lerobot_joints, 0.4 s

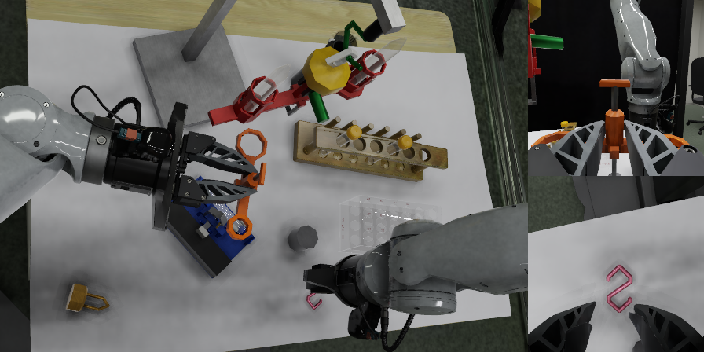R joints -1 -44 -70 -115 -34 10 29, 198 -258 32, 1 0 -100, 20 98 0, 37. L joints 43 -57 0 -66 -66 -38 -64, 312 -65 232, -24 -97 8, -97 24 0, 16. Camera 149 203 924, 22 -38 -90, -10 -93 37
{"right_j1.pos": -1.1, "right_j2.pos": -43.7, "right_j3.pos": -69.9, "right_j4.pos": -115.1, "right_j5.pos": -33.9, "right_j6.pos": 9.6, "right_j7.pos": 28.7, "right_grip.pos": 47, "left_j1.pos": 43.3, "left_j2.pos": -57.1, "left_j3.pos": 0.3, "left_j4.pos": -66.4, "left_j5.pos": -66.0, "left_j6.pos": -38.0, "left_j7.pos": -63.7, "left_grip.pos": 20}

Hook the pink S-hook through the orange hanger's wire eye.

{"right_j1.pos": -2.7, "right_j2.pos": -44.6, "right_j3.pos": -69.1, "right_j4.pos": -114.1, "right_j5.pos": -33.6, "right_j6.pos": 10.3, "right_j7.pos": 28.3, "right_grip.pos": 48, "left_j1.pos": 43.3, "left_j2.pos": -57.1, "left_j3.pos": 0.3, "left_j4.pos": -66.4, "left_j5.pos": -66.0, "left_j6.pos": -38.0, "left_j7.pos": -63.7, "left_grip.pos": 0}
